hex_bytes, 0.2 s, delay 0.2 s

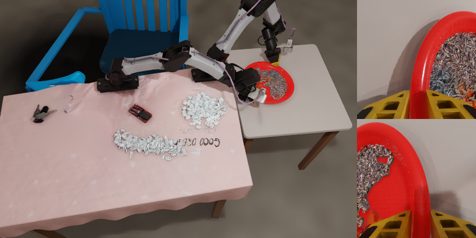R 362 1201 848, 67 74 5, -46 46 -76, 17. L 501 1205 1066, 35 70 -62, -41 -48 -77, 14. Camera 1239, -1 85 52, 100 1 0

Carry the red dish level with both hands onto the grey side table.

8038037FB800800800DFD7FE8048027FC7F67FFE51
